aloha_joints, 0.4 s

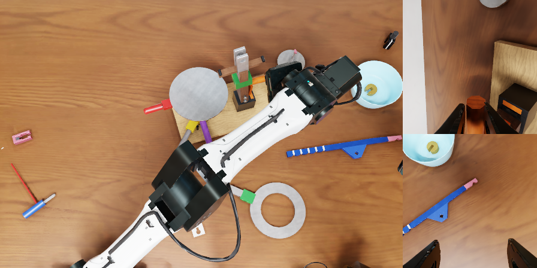R joints -25 58 52 -50 -1 0, 240 -369 199, 51 -25 -82, -45 -89 0, 49. L joints -52 146 137 -63 -41 27, 437 -112 125, 68 22 -70, -67 -20 -71, 14. Camera 35 35 898, 33 1 -94, 1 -100 0
[-0.914, 2.541, 2.395, -1.101, -0.722, 0.476, 0.15, -0.442, 1.013, 0.912, -0.867, -0.009, 0.002, 0.53]

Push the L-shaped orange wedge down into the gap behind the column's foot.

[-0.916, 2.554, 2.389, -1.089, -0.717, 0.477, 0.00, -0.442, 1.013, 0.912, -0.867, -0.009, 0.002, 0.54]
